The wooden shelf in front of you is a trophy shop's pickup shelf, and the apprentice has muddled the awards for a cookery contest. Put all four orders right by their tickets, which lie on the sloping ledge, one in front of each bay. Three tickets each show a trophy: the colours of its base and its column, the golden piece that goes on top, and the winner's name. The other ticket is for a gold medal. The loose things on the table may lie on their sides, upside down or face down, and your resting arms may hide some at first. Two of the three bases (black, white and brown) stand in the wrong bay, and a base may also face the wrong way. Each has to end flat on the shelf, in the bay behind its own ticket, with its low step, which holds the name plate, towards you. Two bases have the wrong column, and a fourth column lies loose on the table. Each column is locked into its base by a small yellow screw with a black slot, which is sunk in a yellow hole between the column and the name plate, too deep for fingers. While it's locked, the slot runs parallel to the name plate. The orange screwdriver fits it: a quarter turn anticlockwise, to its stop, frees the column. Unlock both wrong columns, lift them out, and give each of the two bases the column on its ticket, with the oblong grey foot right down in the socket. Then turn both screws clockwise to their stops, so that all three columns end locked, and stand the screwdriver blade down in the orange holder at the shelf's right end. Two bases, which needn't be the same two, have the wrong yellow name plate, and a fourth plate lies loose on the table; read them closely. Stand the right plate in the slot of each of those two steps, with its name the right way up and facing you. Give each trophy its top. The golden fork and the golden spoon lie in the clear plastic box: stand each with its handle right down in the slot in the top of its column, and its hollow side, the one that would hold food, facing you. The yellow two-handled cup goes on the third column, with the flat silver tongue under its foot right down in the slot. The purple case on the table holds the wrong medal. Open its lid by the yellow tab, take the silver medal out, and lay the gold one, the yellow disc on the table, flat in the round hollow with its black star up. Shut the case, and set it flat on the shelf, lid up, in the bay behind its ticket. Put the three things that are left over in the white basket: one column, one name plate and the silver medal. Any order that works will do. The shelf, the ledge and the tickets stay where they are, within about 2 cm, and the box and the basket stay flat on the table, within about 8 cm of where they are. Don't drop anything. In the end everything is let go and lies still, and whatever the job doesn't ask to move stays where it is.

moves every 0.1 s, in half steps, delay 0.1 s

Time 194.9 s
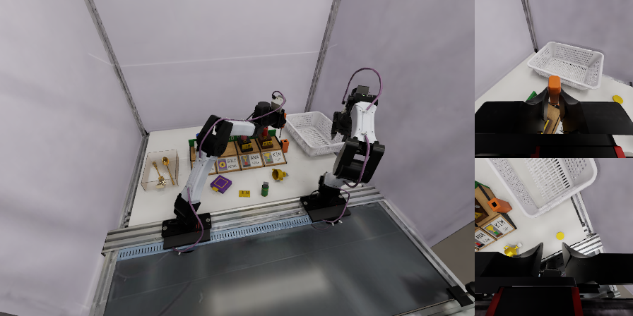C541 R618628434516583554596500470044 L568629477581507558558498419020

L543512488508532497490
L525524493506520499490
L512518497506512499490
L508502501508506497490
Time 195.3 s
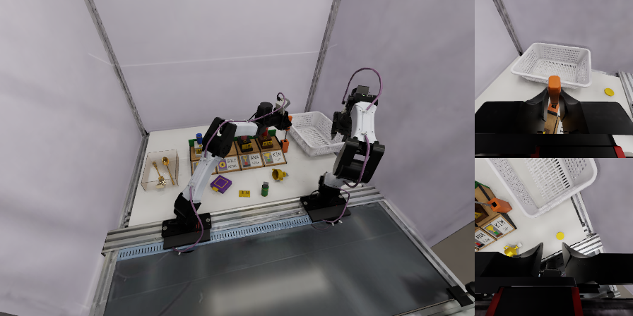C541 R618628434516583554596500470044 L574633476589508544545498411020

L506490503510504497490
L506484503510504495490
L506484503510502495490
L504484504510502495490
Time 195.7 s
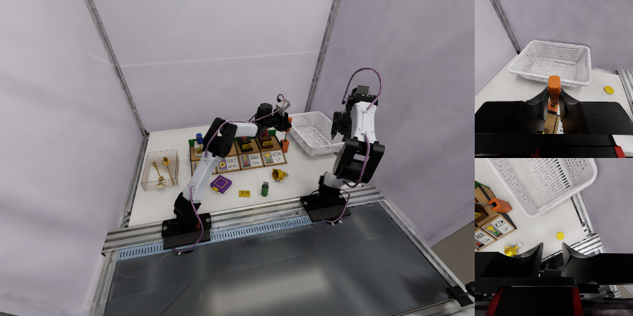C541 R618628434516583554596500470044 L574635476590508543543497410020

L504486504510502495490
L504488504508502497490
L502492504
L500492502
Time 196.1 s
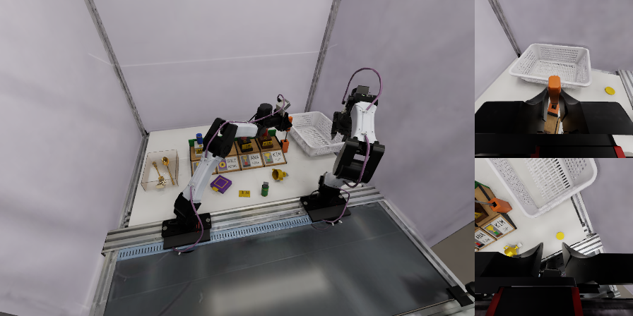C541 R618628434516583554596500470044 L575634476590506542542500409020

L500492502
L500492500
L500494500
hold
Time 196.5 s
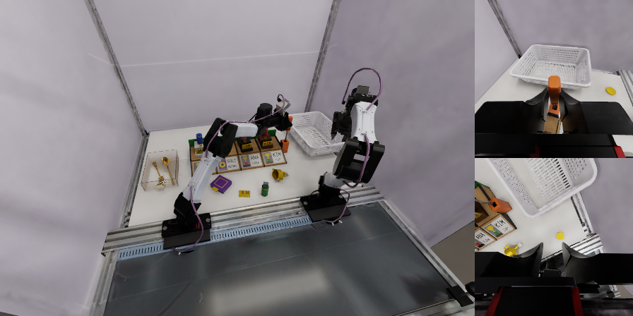C541 R618628434516583554596500470044 L575633476591505542542501409020

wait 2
L502502498
L504504496
L504508496
L504514496
L504518496
L504526496
L502538496
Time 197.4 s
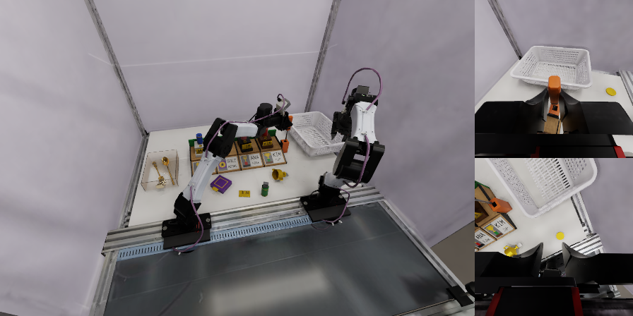C541 R618628434516583554596500470044 L575632476591504542542501409020

L502552496
L501566494
L499580492494500505490
L499584492494500505490
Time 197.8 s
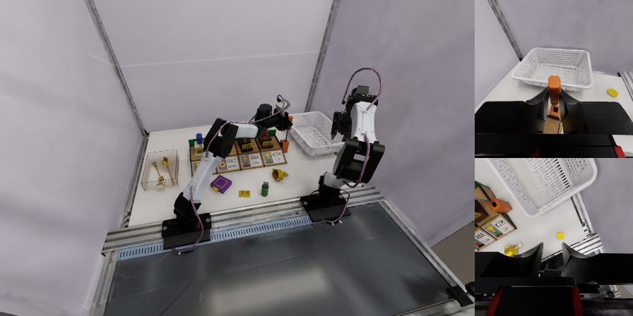C541 R618628434516583554596500470044 L575633477591502542542502409020

L501582492494500505490
L501590494494500505490
L502602496493498507490
L502616496489498509490
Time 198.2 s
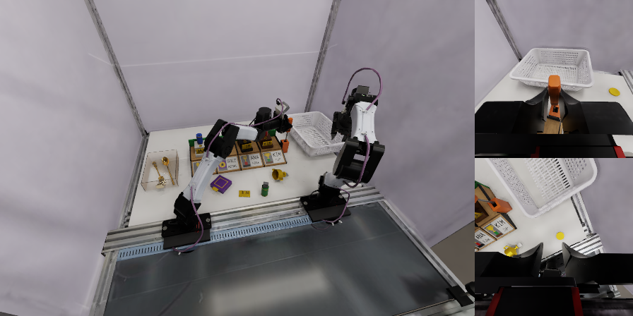C541 R618628434516583554596500470044 L576635476591498541541504409020

L500630496485498512490
L497630494481498516490
L495628494480496518490
L493630495476496520490
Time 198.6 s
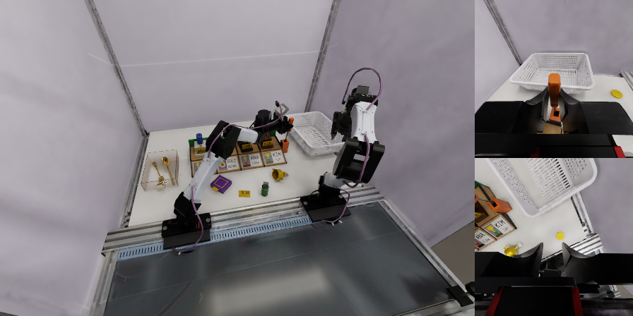C541 R618628434516583554596500470044 L577635476592491539540507409020

L493630495476494522490
L494630497474494523490
L494630497474494523490
L494628497474494523490
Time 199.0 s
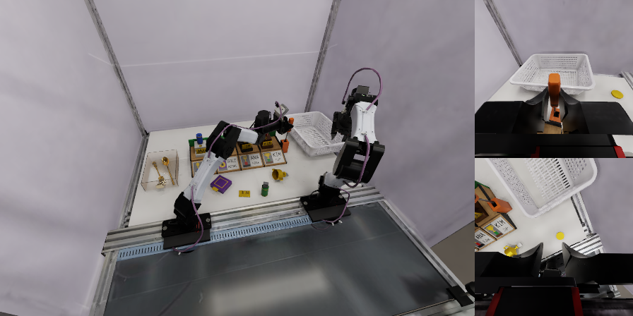C541 R618628434516583554596500470044 L577635476592490539540507409020

L492628497474494523490
L492628497472494523490
L492628497472494525490
L492628499472494525490
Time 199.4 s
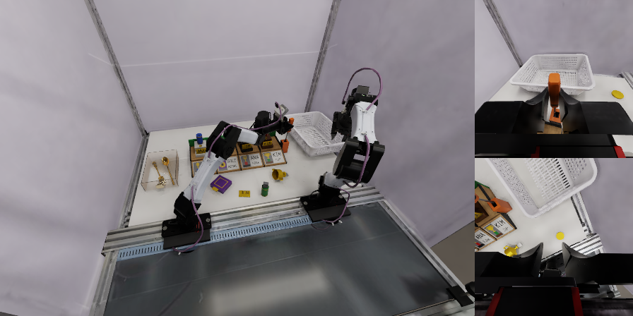C541 R618628434516583554596500470044 L577635476592489539540508409020

L494628499472494525490
L492614497470494525490
L492600497468494527490
L492582497468494527490
L490562497470494527490
L491544495470494527490
L491526491472494525490
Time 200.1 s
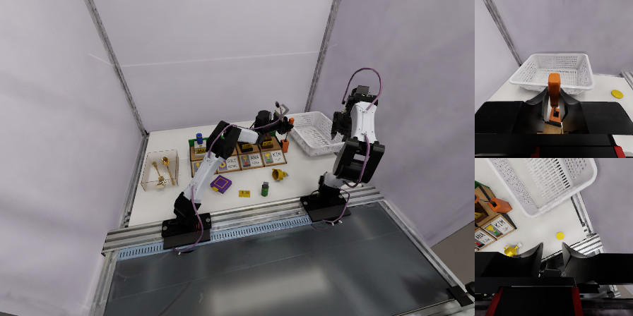C541 R618628434516583554596500470044 L577638476592496540540505408020

L491490493480496518490
L491448495489496509490
L493424495494498505490
L493410493498498500490
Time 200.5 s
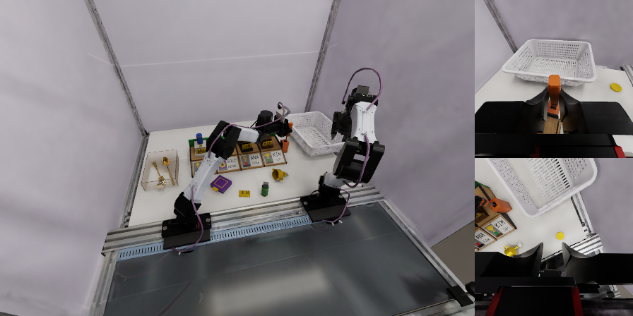C541 R618628434516583554596500470044 L577643476591505541541501409020

L493410491
L493410491
L493410489505498493490
L493410491505500493490
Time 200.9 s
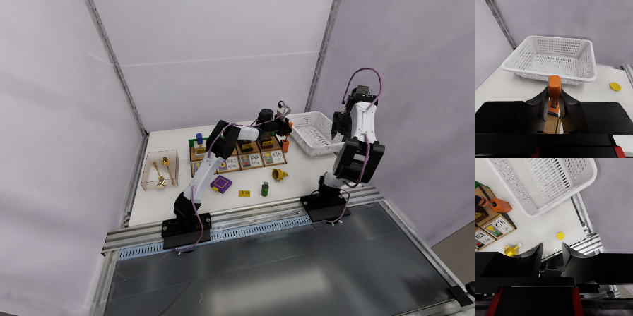C541 R618628433516583554596500470044 L576643476591509541541500409020

L493410491505500493490
L495410488507500493490
L495412490507500491490
L497418492509500489490
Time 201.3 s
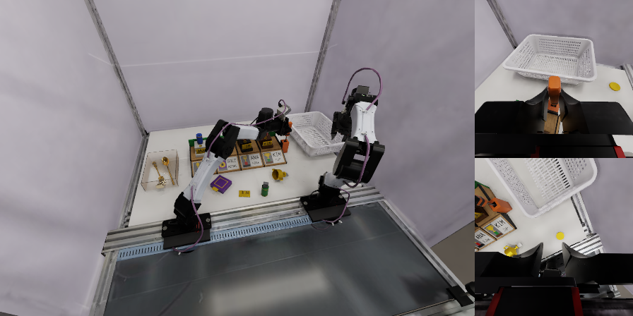C541 R618628433516583554596500470044 L575639476590510542543500409020

L501440494507502491490
L504478500503502494490
L506514501
L506534501
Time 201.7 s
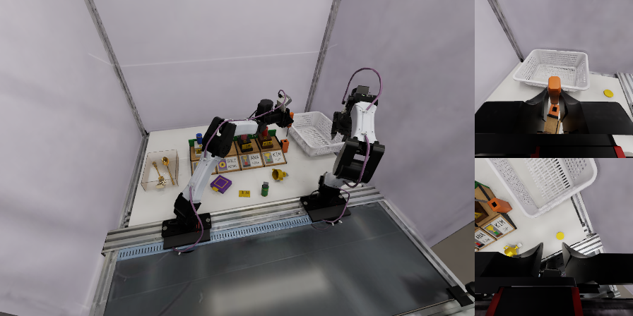C541 R618628433516583554596500470044 L575627475590504543543502410020

L504534502
L504532502
L504534502
L502536502
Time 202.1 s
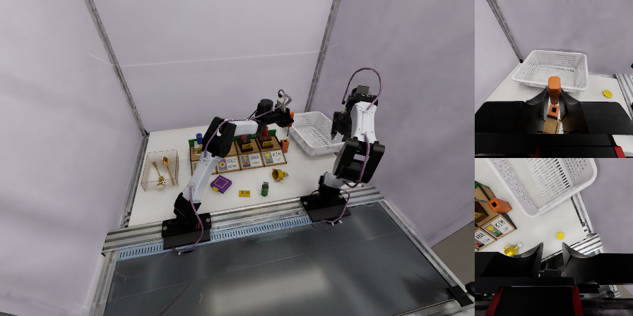C541 R618628433516583554596500470044 L575627475591502542542502409020

L502534502496500504490
L500526500
L498514500
L498506498
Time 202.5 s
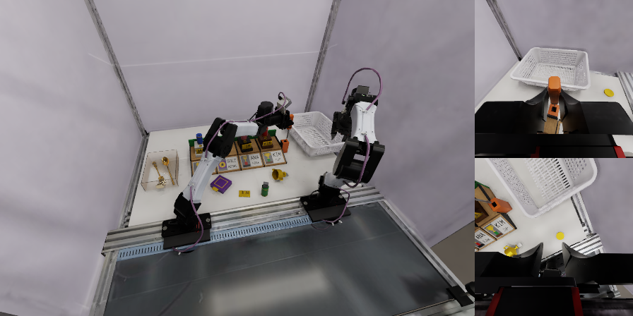C541 R618628433516583554596500470044 L576630475591504542542501409020

hold
hold
hold
L500496500
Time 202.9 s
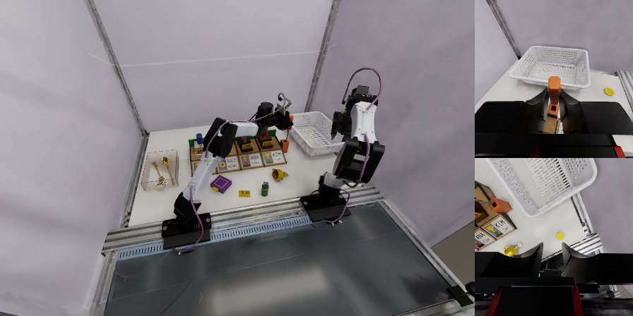C541 R618628433516583554596500470044 L576631475591505542542501409020

L500494500
L498500502502498504490
L498508504503498508490
L496510504503498508490
L498508504501498508490
L498506504
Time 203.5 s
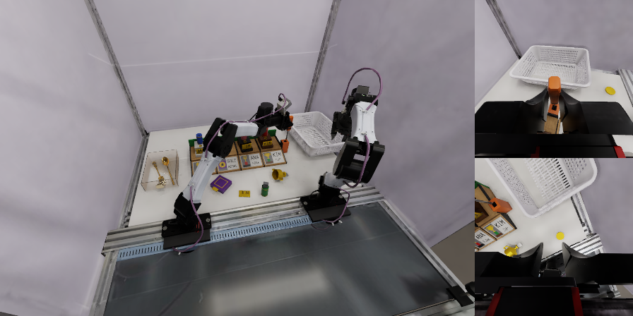C541 R618628433516583554596500470044 L575632475591506542542502409020

L498504504
hold
L500498504
L500496504
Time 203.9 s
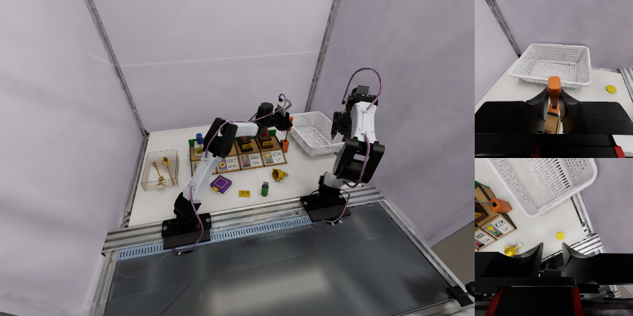C541 R618628433516583554596500470044 L575633475591508542542503409020

L500492504
L502490502
L502490502
L502494502
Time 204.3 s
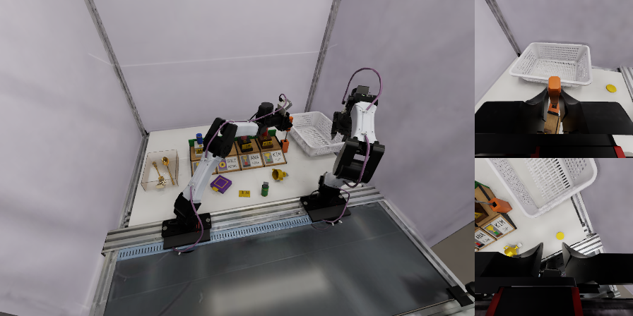C541 R618628433516583554596500470044 L575633475590509542542503409020

hold
hold
hold
hold
